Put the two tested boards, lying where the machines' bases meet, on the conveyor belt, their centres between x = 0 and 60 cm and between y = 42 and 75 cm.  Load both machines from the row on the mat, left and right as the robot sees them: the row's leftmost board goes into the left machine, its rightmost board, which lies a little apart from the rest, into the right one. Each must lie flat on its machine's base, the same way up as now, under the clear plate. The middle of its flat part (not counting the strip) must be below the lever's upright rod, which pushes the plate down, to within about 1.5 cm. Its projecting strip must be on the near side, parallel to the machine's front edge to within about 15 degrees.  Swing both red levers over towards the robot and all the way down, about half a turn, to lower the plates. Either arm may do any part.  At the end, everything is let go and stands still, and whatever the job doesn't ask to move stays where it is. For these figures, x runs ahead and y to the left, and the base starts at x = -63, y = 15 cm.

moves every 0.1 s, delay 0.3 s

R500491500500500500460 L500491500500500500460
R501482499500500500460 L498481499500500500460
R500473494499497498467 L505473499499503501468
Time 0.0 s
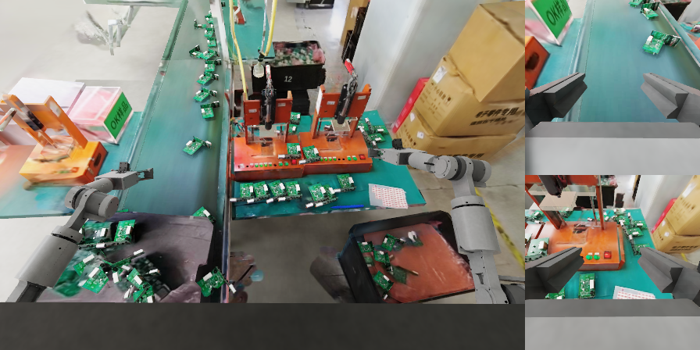C554 R613684410499566575600499502075e619639270 L380698396499566575600501500075e379641254 E500554

R499467488498495496487 L511467498498506502487
R496466474496490494500 L526468497496511504500
R492469460493486492500 L539470495494515506500
R491470456493485492500 L544470495494516506500
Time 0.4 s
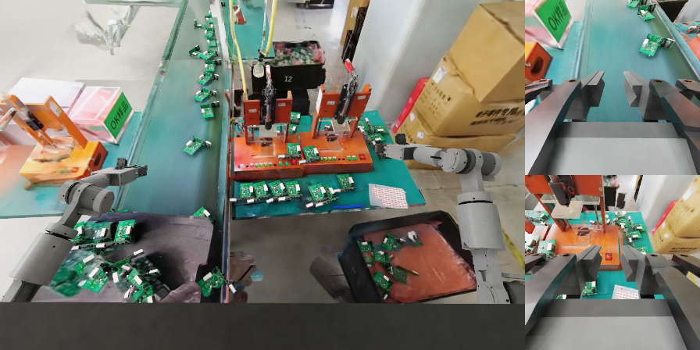C554 R612676408498567574600497505028e621639271 L382690395500568573600503497028e377641256 E500554

R492471455493485492500 L545469495494517505500
R497484474496492495500 L525482497497509503500e492494523
R501496494 L506495500
hold
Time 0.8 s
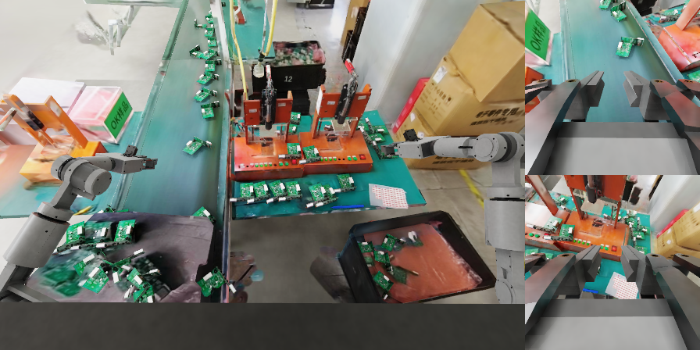C554 R608662392491575566596488526029e629637272 L399677393510575566596510474029e372639266 E500554

hold
R502500499
R502500499
hold
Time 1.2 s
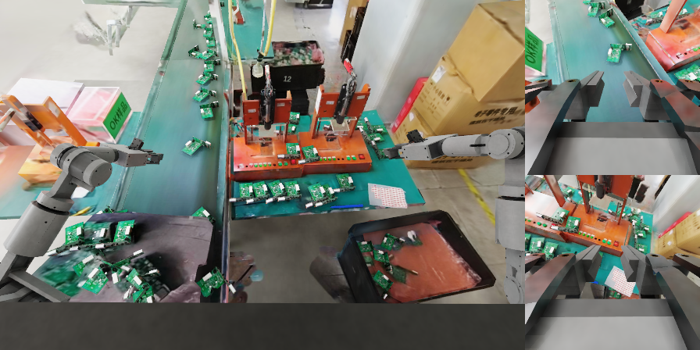C554 R608659388490576564594486531029e633636273 L403672394512575565594511469029e371638271 E500554

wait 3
L516507497497504500500e504500505
L560524487491514501500e519500518
L610537472486526503500e539498532
L642538453483537506500e556493542
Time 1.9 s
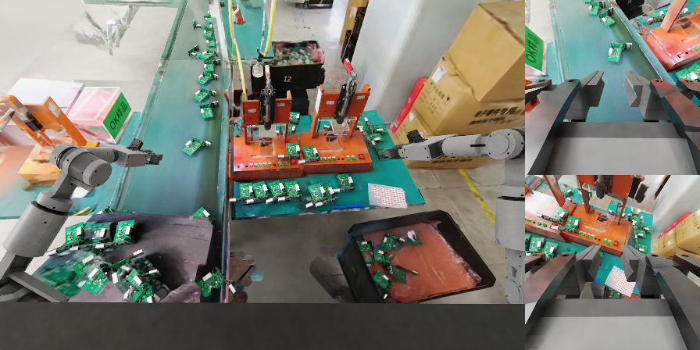C554 R608659388490576564594486531029e633636273 L403673394512575565595511469029e371637271 E500554

L649531435482544510500e567485548
L634518424484547514500e572477549
L604505425488546516500e570471541
L568497437492540516500e561468532
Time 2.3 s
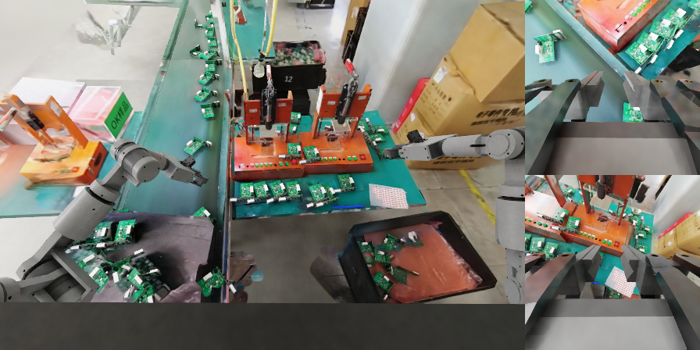C554 R608659388490576564594486531029e633636273 L444688380527587541576507435029e385636283 E500554

L541493454495531514500e547472523
L519494476498518509500e529481513
L507497493500506503500e511493504
L502499499
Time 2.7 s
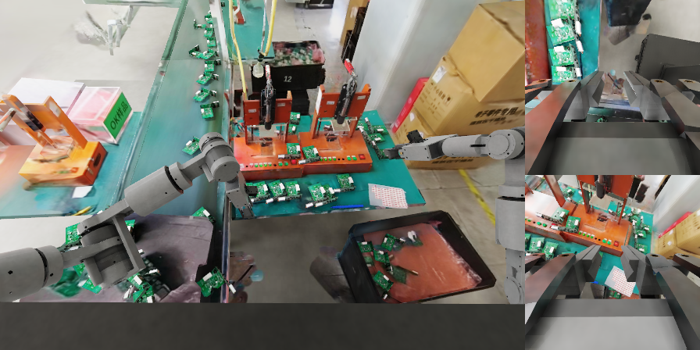C554 R608659388490576564594486531029e633636273 L491692346517598503512501401029e415624301 E500554

hold
hold
hold
B504498500
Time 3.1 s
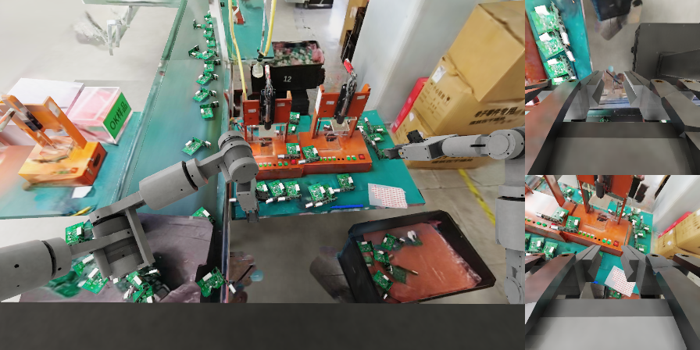C554 R608659388490576564594486531029e633636274 L494691343512599501501501400029e421620304 E500554

B509496500
B513494500
B517492500
B518491501
B518491501
B518491501
B518491501
B519491501
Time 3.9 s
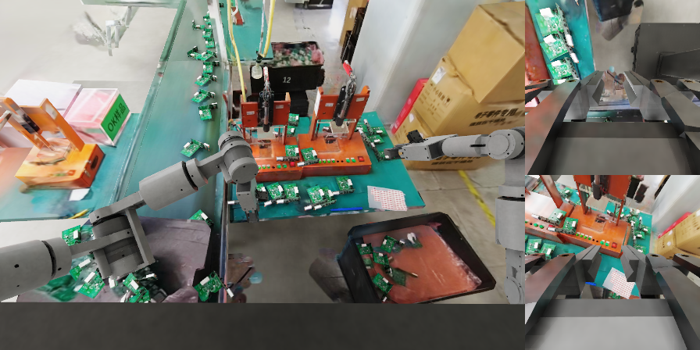C554 R608658390490576564594486531029e632636275 L494690346512599501500501400029e421619307 E500554

B519491500
B519491501
B518491501
B518490501
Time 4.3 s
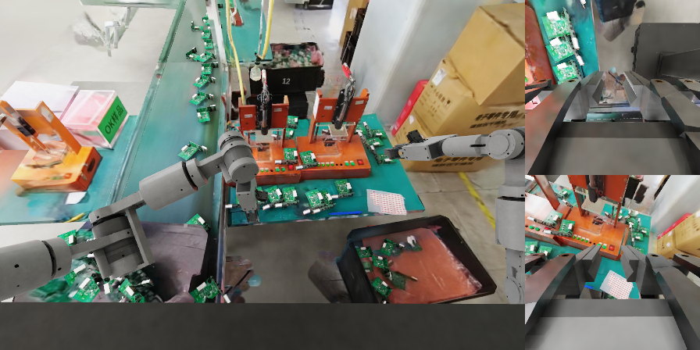C554 R606658390491576564594486530029e629635275 L492690346512599501500501400029e418619307 E500554

B518490501
B518490500
B519491500
B519491501
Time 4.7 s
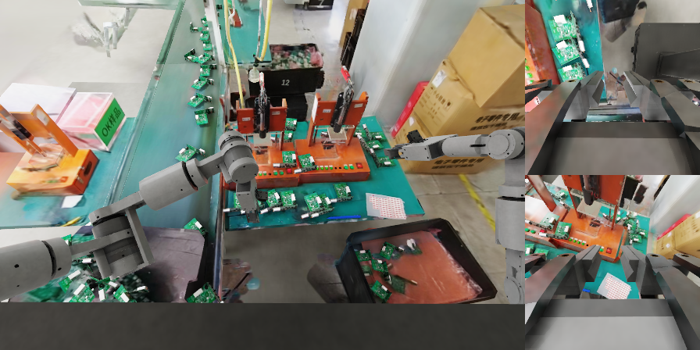C555 R608659390491576564594486530029e632636275 L494690346512599501500501400029e421620307 E500554

B519491501
B518491501
B518491501
B518491501
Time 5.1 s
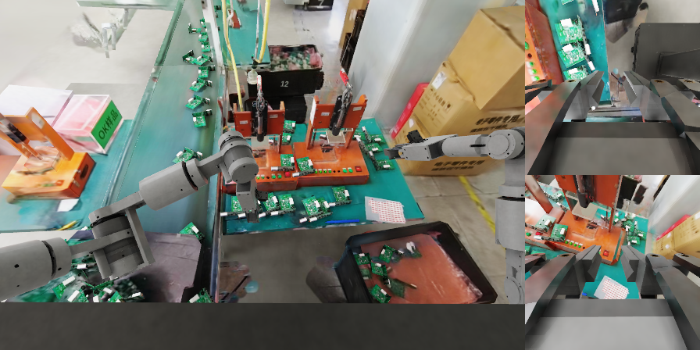C554 R607661396490576564594486531029e631638282 L493692352512599501500501400029e420622313 E500554

B518491501
B518491501
B519491501
B519491500
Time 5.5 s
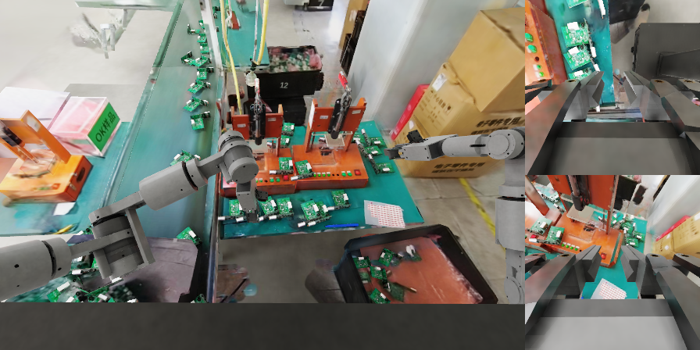C554 R605658392490576564594486531029e629635277 L491690347512599501500501400029e418619308 E500554

B519491500
B518491501
B518491501
B518491501
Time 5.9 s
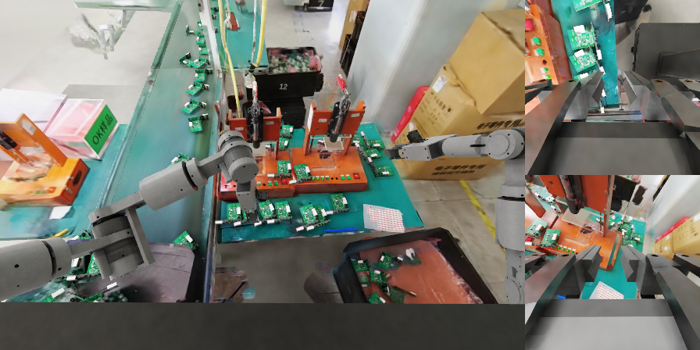C554 R609660391490576564594486531029e633637276 L495692346512599501501501400029e422621307 E500554

B518490501
B519490501
B519490501
B519491501
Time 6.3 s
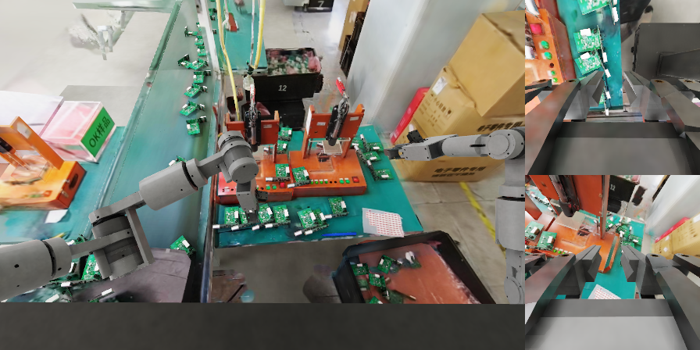C554 R607658391490576564594486531029e631635276 L493689346512599501500501400029e420619307 E500554

B518491500
B518491500
B518491501
B518491501
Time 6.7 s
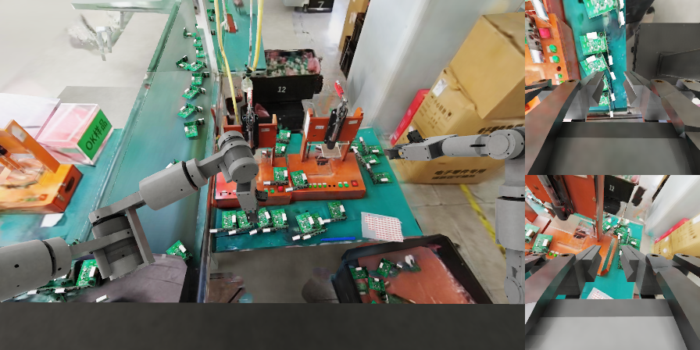C554 R609659391491576564594486530029e632636276 L495691347512599501500501400029e421620308 E500554

B519491501
B519491501
B519491501
B518491501
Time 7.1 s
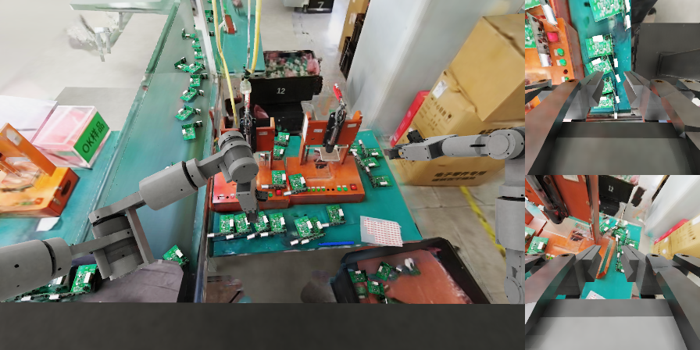C553 R608655394490576564594486532029e634632280 L495687349512599501501501400029e422616309 E500554

B518491501
B518490501
B518490500
B519490500
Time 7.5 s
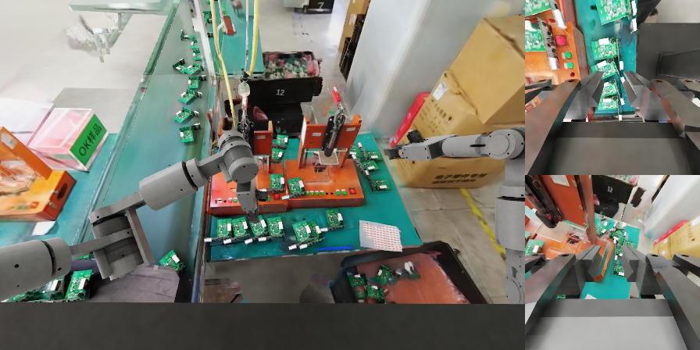C554 R605658393489576564593486533029e632636279 L493690346512599501503501400029e421619306 E500554

B519491501
B519491501
B518491501
B518491501
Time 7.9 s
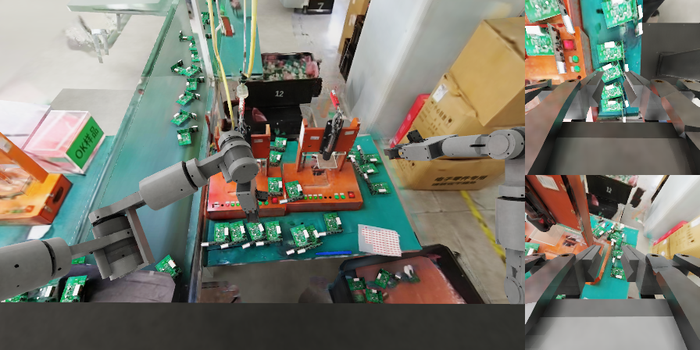C554 R606658394490576564594486532029e632635279 L493689348512599501502501400029e420619308 E500554

B518491501
B518491501
B519491501
B519491500
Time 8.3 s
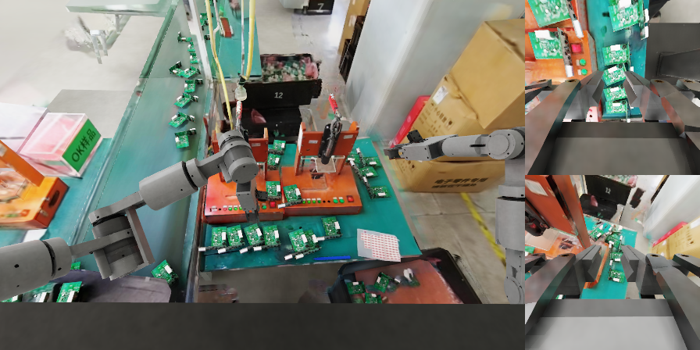C554 R608659390490576564594486531029e633636276 L494690345512599501501501400029e421620306 E500554

B518491500
B518491501
B518491501
B518491501
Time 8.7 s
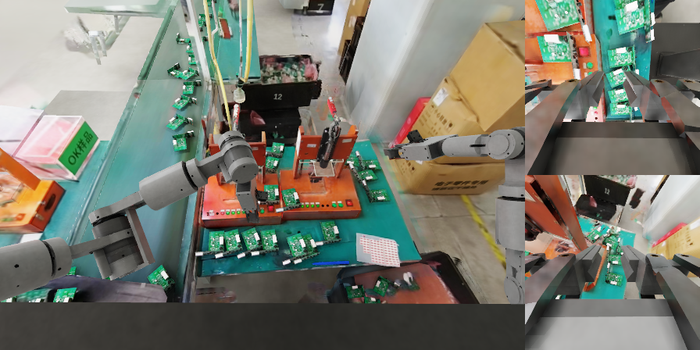C554 R605662390490576564594486531029e630640275 L491694345512599501501501400029e418623306 E500554

B519490501
B519490501
B519490501
B519491501
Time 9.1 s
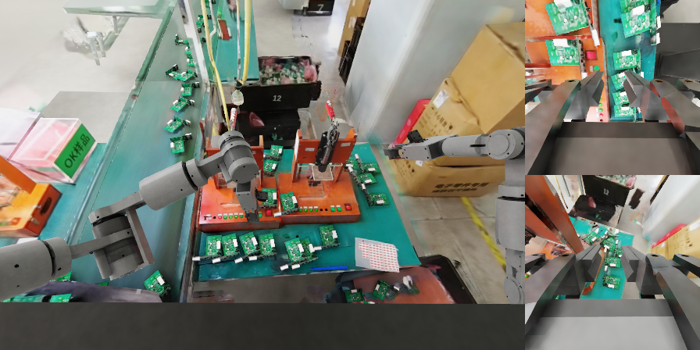C555 R607657387491576564594486530029e631634273 L493688344512599501500501400029e420618305 E500554

B518491501
B518491500
B518491500
B518491501
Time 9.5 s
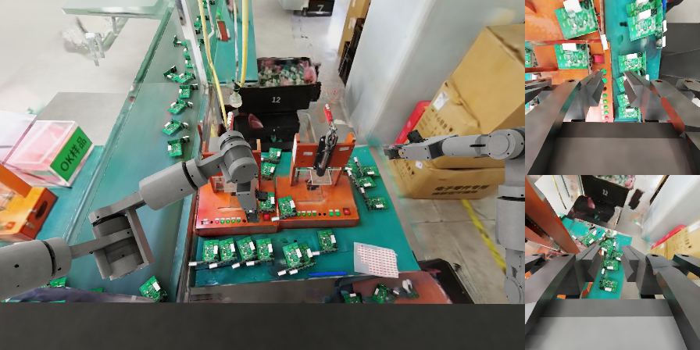C554 R609656389491576564594486530029e632633274 L495688345512599501500501400029e421617306 E500554

B518491501
B518491501
B518491501
B519491501
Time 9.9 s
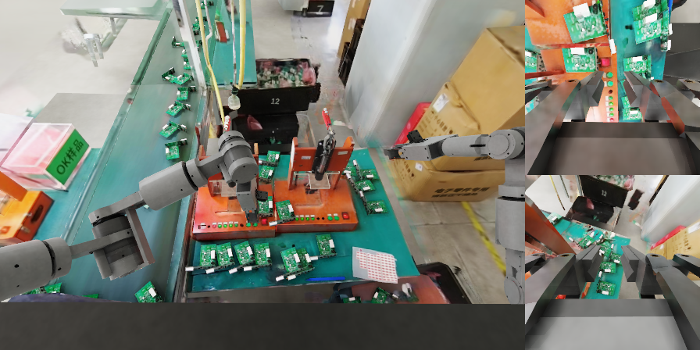C554 R609655390491576564594486530029e633633275 L495687346512599501500501400029e422616308 E500554

B519491501
B514493501
B510495500
B505497500
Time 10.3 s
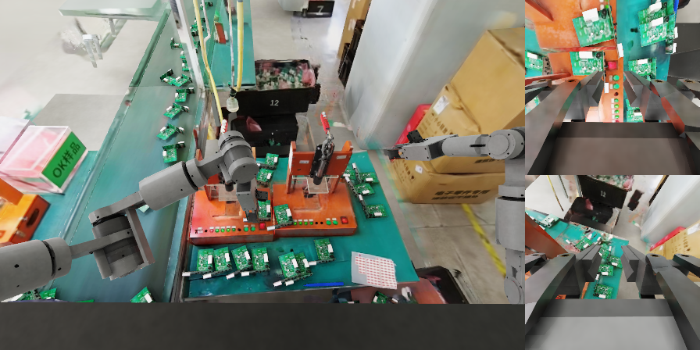C554 R609658386491576564594486530029e633636272 L496690342512599501500501400029e422619303 E500554

hold
hold
hold
L499511502e499501499
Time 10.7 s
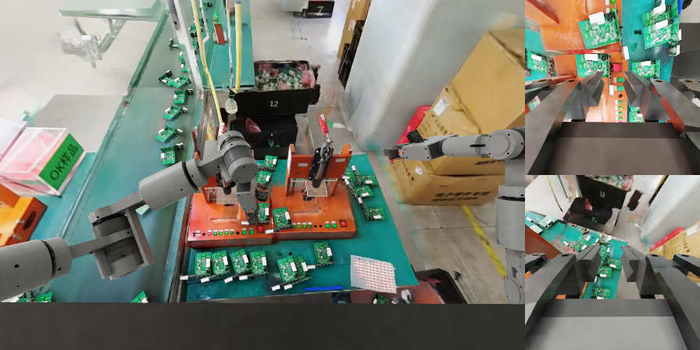C554 R606657391490576564594486531029e631634276 L493688345512599501501501400029e420618306 E500554

L495536504e496505495
L490553505e494508492
L490545504e496506493
L495519501e499502497
L499503500
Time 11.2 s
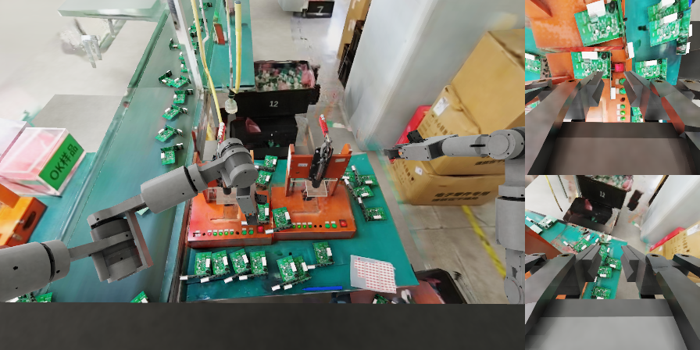C554 R606657391490576564594486531029e631634276 L492698347513599501501501400029e419619304 E500554

hold
hold
hold
hold
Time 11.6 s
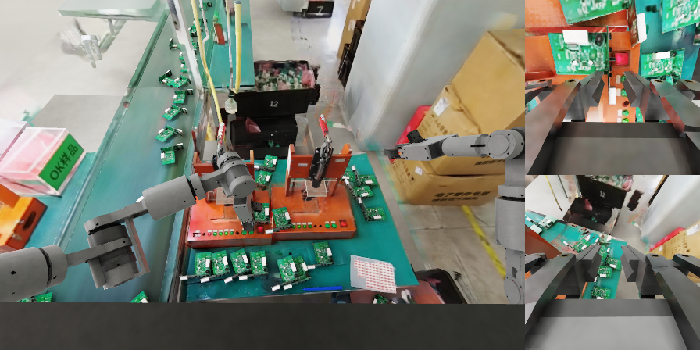C554 R606657391490576564594486531029e631634276 L489708346512599500502500400029e417621302 E500554

L500500500500500500471
L500500500500500500471
L500501500500500500483
hold
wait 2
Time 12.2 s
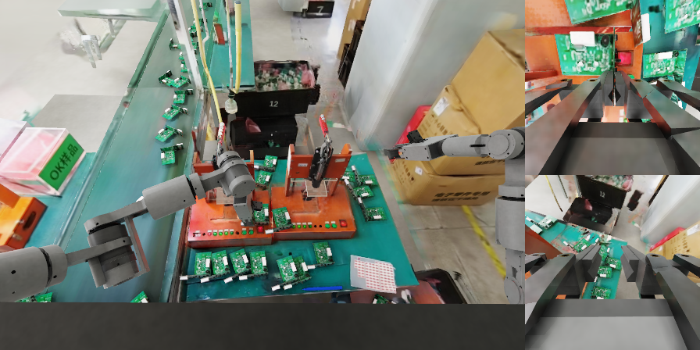C554 R606657391490576564594486531029e631634276 L489707347512599501502500400002e417621303 E500554

L500491500
L500482500
L498473495500496501499
L497467489500492500499e489497509
L494469474500488500499e483505500
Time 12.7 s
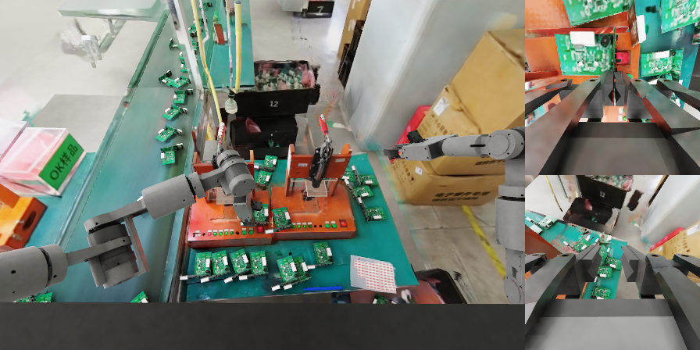C554 R606657391490576564594486531029e631634276 L489705346512599500501500400002e417621303 E500554

L490471460500484500499
L491472456500482500499
L489472455500482500499e495512482
L489472456500487500499e494507489
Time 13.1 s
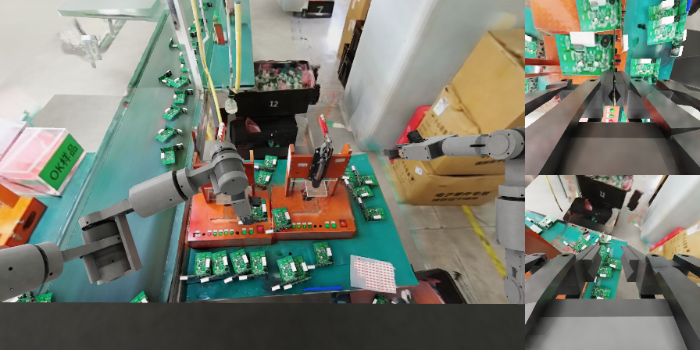C554 R606657391490576564594486531029e631634276 L487690339512599503518501402002e413622303 E500554

L489472456500493500499
L494484475
L498498494
L500500500
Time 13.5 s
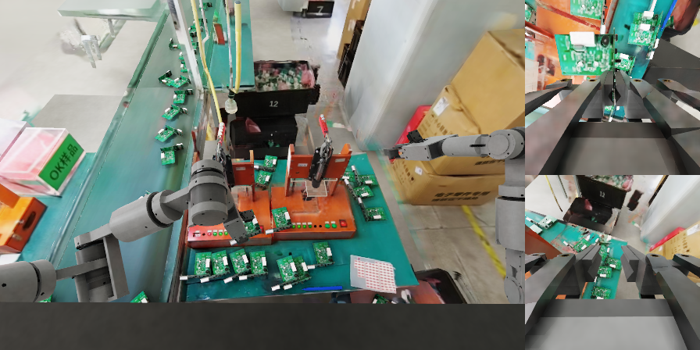C554 R606657391490576564594486531029e631634276 L483678320511599505540501408002e411627295 E500554

hold
hold
L496503503499498500499e498501500
L487510510498494500499e489504497
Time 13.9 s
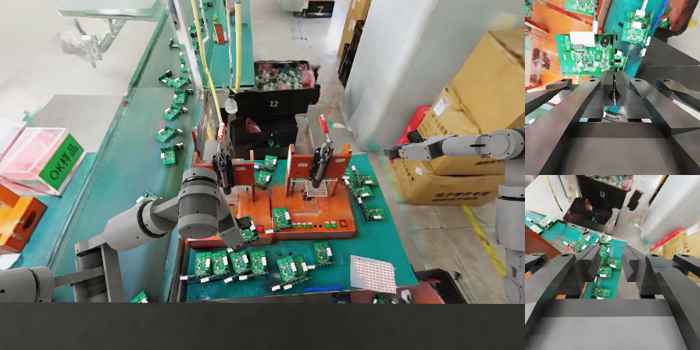C554 R606657391490576564594486531029e631634276 L482675315511599505541500409002e411628292 E500554

L474518518496489499499e477508494
L458525525494483498499e465511489
L441531531494478498499e455513484
L426536534495476498499e448512479
L409538535496473499499e443509475
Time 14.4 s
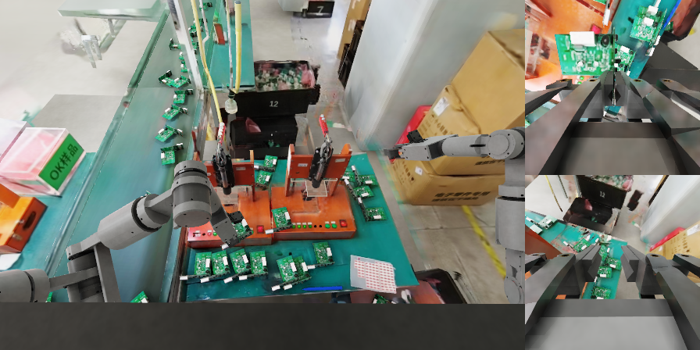C554 R606657391490576564594486531029e631634276 L477679320512599503549497413002e407630292 E500554

L395536533497472501499e443506473
L384530531500472502499e443501471
L380524525502474503499e446497470
L379517518503476505499e450494471
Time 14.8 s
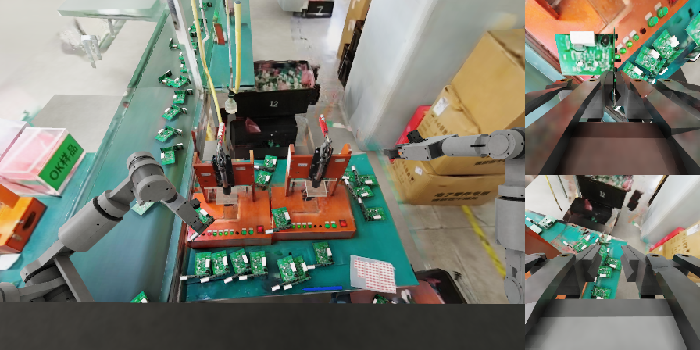C554 R606657391490576564594486531029e631634276 L440695336515599500579489440002e383634282 E500554

L387509512503479506499e457492474
L403502507503483505499e465491479
L427498504504487504499e475492483
L458498501502493503499e485495489
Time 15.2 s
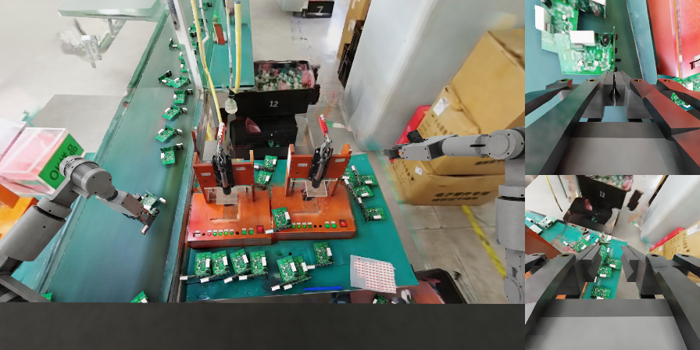C554 R606657391490576564594486531029e631634276 L390705346508599508596494474002e361633270 E500554

L484500499e495498497
L497500500
hold
hold
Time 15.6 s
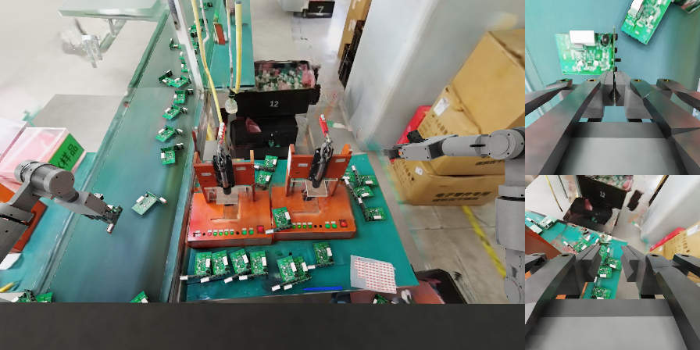C554 R606657391490576564594486531029e631634276 L363705347501599512599500490002e351631263 E500554

hold
L500509500e502501497
L500526501e505503495
L500529500e506503494
L500514499e503502496
L500503499
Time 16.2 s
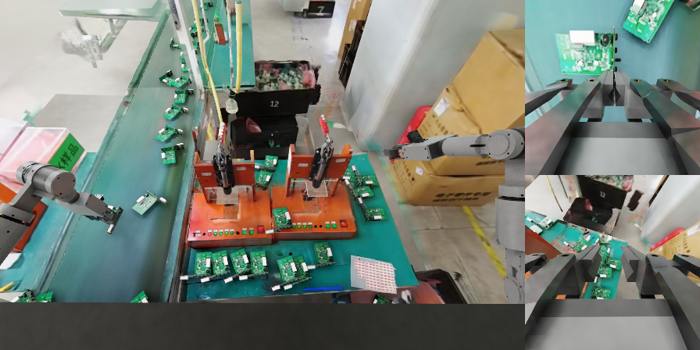C554 R606657391490576564594486531029e631634276 L363708347501599512599500490002e352631263 E500554

hold
hold
hold
L500499501500500500530
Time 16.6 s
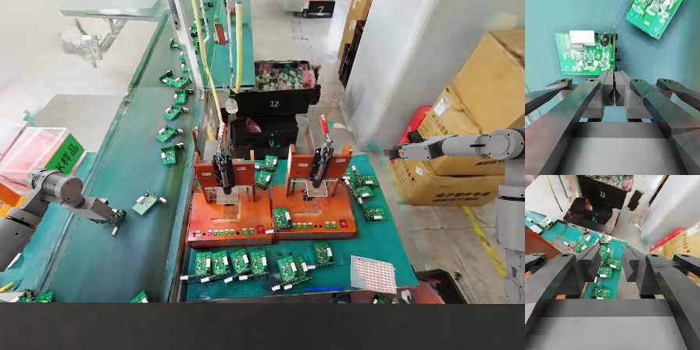C554 R606657391490576564594486531029e631634276 L363713347501599512600500490002e353632262 E500554

L500499500500500500530
L500491500501500500524
L500483500500500500506
L501475494500504499500
L502468488501507499500
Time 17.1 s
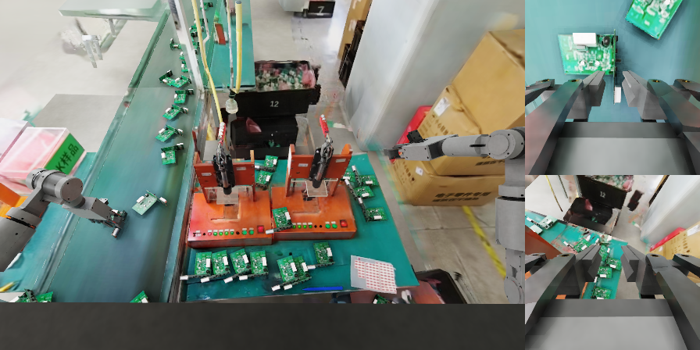C554 R606657391490576564594486531029e631634276 L363713347501599512599500490028e353631262 E500554

L505468473502512499500
L508471459503517498500
L507473453502518497500
L507472452502518498500
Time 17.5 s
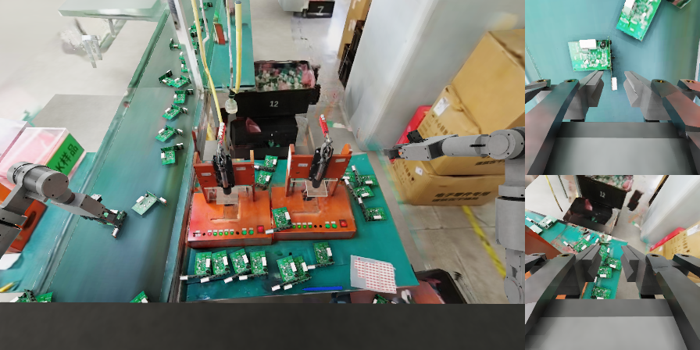C554 R606657391490576564594486531029e631634276 L365701343503599513598499481030e349630259 E500554

L503485472501509499500
L499498491
hold
hold
